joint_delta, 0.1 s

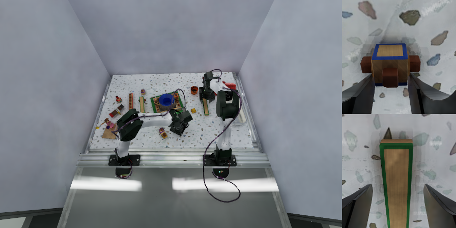R joints 5 124 98 -49 1 3, 441 -262 30, 27 1 -96, 3 -100 0, 57. L joints -64 114 80 -43 -10 -32, 182 -44 23, 26 -14 -96, -51 -86 -1, 35. Camera -208 -47 932, 51 5 -86, 1 -100 -5

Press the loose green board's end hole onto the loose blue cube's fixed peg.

R500518512504498495499 L502508504495506506465
